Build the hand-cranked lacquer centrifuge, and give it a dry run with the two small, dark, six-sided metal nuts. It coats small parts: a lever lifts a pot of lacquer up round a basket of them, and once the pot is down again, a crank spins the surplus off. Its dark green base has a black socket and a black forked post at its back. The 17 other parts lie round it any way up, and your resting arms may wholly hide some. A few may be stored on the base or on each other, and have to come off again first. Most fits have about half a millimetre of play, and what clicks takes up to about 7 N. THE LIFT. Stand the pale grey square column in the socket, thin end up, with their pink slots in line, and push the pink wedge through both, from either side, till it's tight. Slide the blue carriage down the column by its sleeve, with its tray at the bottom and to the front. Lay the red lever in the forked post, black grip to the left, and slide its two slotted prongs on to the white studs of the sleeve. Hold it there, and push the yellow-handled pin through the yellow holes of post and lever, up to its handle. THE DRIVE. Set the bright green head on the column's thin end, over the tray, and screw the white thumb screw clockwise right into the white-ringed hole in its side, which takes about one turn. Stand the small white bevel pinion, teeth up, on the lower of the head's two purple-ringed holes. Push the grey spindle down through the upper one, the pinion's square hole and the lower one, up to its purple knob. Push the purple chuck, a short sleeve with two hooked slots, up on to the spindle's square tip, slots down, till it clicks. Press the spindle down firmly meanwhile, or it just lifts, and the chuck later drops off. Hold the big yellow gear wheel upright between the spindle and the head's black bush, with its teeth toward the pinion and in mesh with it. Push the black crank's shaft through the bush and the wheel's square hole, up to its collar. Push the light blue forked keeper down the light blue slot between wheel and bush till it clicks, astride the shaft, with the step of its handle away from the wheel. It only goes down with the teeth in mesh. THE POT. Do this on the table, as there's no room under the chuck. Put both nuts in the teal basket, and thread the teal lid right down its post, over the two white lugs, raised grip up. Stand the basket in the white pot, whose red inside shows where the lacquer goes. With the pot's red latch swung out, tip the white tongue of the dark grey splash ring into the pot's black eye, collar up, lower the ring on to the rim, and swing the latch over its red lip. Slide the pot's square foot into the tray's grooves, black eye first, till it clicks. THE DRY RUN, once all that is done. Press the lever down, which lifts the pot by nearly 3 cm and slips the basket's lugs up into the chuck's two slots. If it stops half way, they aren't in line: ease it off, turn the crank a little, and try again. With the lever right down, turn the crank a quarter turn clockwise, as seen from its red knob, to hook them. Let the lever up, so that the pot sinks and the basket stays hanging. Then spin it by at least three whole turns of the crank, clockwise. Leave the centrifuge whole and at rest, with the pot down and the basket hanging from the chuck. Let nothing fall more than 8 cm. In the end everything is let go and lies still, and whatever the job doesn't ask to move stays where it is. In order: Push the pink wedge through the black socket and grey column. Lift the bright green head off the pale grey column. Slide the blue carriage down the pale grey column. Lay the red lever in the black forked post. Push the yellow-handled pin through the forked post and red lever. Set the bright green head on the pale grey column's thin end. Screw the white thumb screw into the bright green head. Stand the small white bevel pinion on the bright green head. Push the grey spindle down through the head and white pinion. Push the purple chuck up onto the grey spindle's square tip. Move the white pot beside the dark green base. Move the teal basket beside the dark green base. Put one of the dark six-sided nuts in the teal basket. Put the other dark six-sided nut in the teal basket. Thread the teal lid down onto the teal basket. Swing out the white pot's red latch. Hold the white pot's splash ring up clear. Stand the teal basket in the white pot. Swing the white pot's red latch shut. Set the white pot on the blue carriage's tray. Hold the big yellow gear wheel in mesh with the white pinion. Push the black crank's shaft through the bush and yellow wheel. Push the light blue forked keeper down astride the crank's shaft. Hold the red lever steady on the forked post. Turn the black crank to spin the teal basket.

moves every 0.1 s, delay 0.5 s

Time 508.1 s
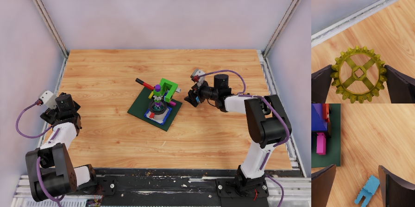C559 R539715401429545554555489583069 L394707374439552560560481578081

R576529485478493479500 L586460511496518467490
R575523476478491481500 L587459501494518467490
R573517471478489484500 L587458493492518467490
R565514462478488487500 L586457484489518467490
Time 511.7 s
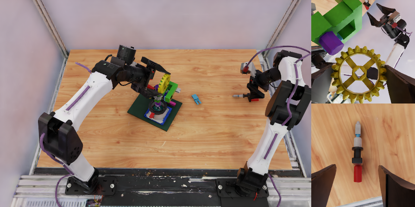C559 R609716397452586518532499595069 L506666375572563529535431563081

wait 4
R498504501500500500482
R495509501500499500482
R495514501500499501487
R495517501
R496513503
R497513504
R497511506
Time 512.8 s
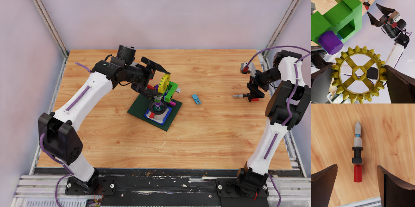C559 R609717396452586517532499595052 L506666375572563529535431563081

R497511505
R497512505
R497514504
R496515504
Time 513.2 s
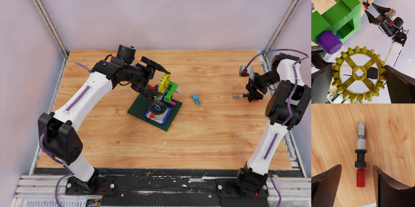C559 R608721395452586516532500595052 L506666375572563529535431563081

R496513504
R496511504
R496509504
R496508503
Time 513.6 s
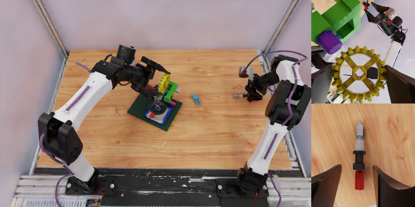C559 R609723396452586517532499595052 L506666375572563529535431563081

R496509502
R496509501
R496508501
R497507501
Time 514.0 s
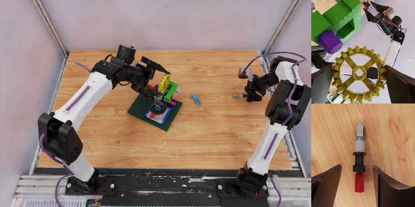C559 R609724396452586517532499595052 L506666375572563529535431563081

R498504501
hold
hold
hold
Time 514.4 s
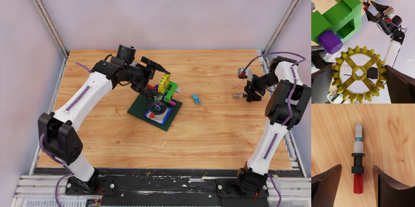C559 R608725396452586517532499595052 L506666375572563529535431563081

R500499499499500500460
R500499499499500500460
R501499500500500500466
R501499500500500500490
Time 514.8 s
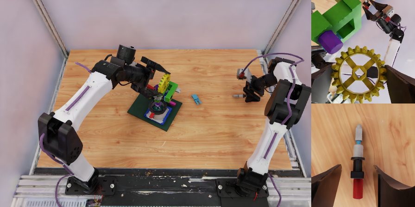C559 R608726396451586517532499595052 L506666375572563529535431563081

R501499500500500500490
R501499500500500500490
hold
hold
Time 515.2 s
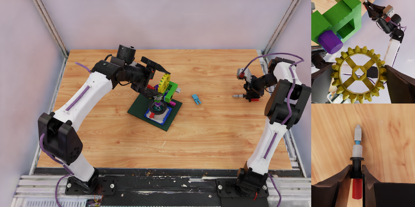C559 R607726397451586517532499595017 L506666375572563529535431563081

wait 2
R501487499
R502476497499501500490
R496464499500502500490
R489457500501503500490
R467453498503506501490
R448445497506508501490
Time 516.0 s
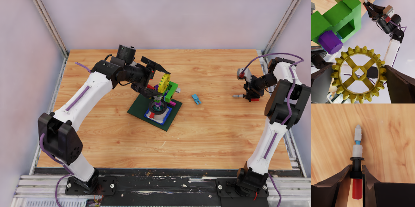C559 R607726396451586517531500595017 L506666375572563529536431563081

R431438492510509502490
R425437490513510504490
R427445486514512507490
R430452483514513509490
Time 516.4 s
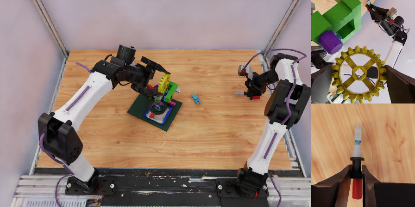C559 R604718396451586516533501594017 L506666375572563529536431563081

R432459477514512512490
R432461474514512515490
R434463469514510518490
R436464466513509520490
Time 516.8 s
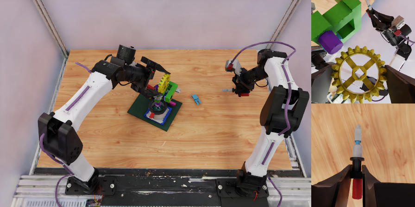C559 R582703391450583523535496593017 L506666375572563529536431563081

R441468463512507522490
R445470462511506523490
R452474466510505522490
R457475471509504521490
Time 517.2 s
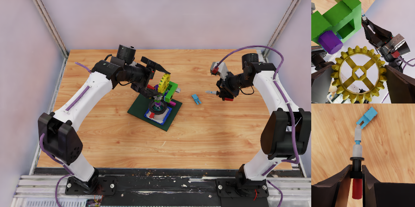C559 R561695378444576532542493590017 L506666375572563529536431563081

R461476489509504517490
R464477504508504513490
R470482515507504509490
R477489520506505506490
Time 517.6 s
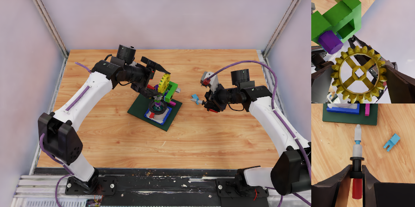C559 R542689360431562538545495589017 L506666375572563529536431563081

R487490520506506504490
R494488518507506503490
R498486516508506503490
R499485515508505503490
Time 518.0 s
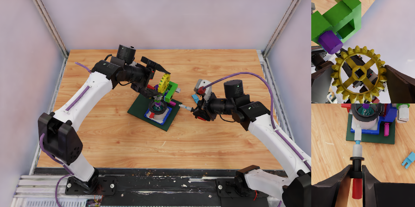C559 R532686355424554537543498590017 L506666375572563529536431563081

R499485515508505503490
R499485514508505503490
R499486513508504503490
R499488510507503502490
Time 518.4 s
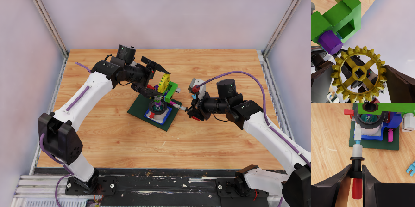C559 R529687356424554536543500590017 L506666375572563529536431563081

R499490507505502502490
R499494503503501501490
R499497501
hold
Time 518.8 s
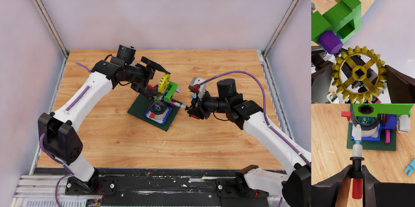C559 R529686359425552541546498589017 L506666375572563529536431563081

hold
hold
hold
hold
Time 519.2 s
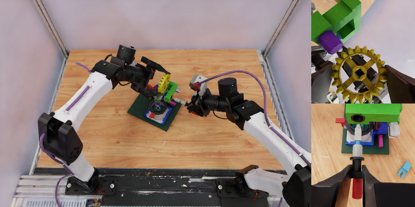C559 R528683360425549544548495588017 L506666375572563529536431563081

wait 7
L500505500
L500509500
L499512501
L499515501
L498515501
L499514501
L499513501501499500490
L499513502
L499510501
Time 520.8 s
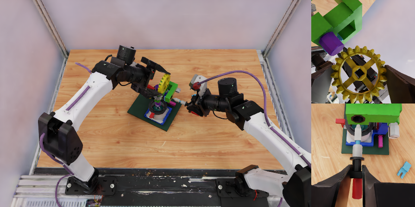C559 R528684360425549544548495588017 L506668375572564528536432564081

L499506501
L499503501
L498503500
L498504500
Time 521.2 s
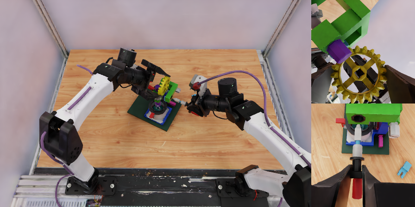C559 R528684360425550544548495588017 L506672375571564528536432564081

L498504500
L498502500
hold
L499496500
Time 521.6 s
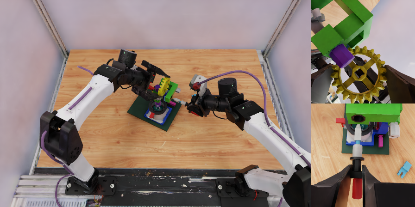C559 R528684360425550544548495588017 L506672375571564529536432563081

L499497500
L499497499
L499498500
hold
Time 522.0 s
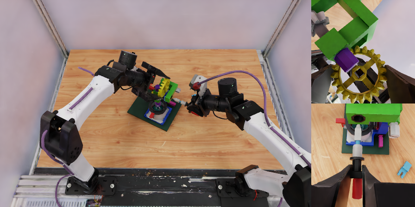C559 R528684360425550544548495588017 L506674375571564529536432564081

hold
hold
hold
L500505500
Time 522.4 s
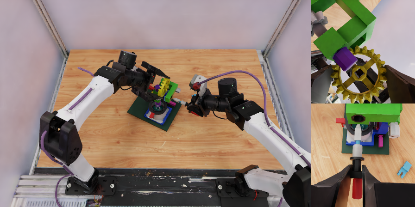C559 R528684360425550544548495588017 L506673375571564529536431563081

L500510500
L500509500
L500509500
L501506502
L501508502
L500508501
L501509502
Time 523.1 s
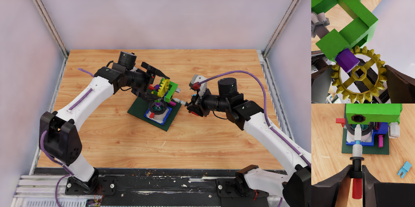C559 R528684360425550544548495588017 L506675375571564529536432564081

L501509501
L501506502
L501503501
L501501501
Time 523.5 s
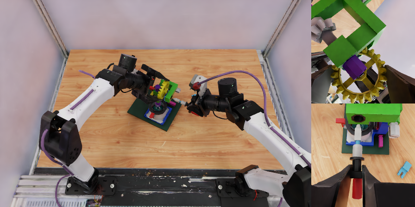C559 R528684360425550544548495588017 L506678375571564529536432564081

hold
hold
hold
hold
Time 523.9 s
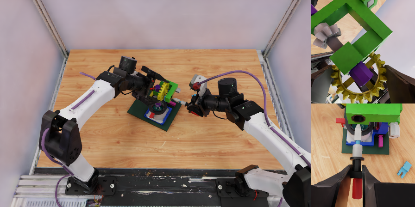C559 R528684360425550544548495588017 L506680375571564529535431563081

hold
L500506500
L500509501
L500511501
L500510502
L500510502
L500511502
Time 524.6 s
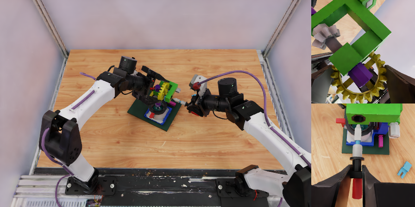C559 R528684360425549543548495588017 L506680375571564530535431563081

L501510502
L501508502
L501506502
L501505502
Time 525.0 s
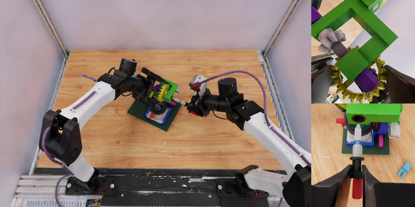C559 R528684360425550543548495588017 L506683375571564530535431563081

L501505501
L501505501
L501505501
L500505501
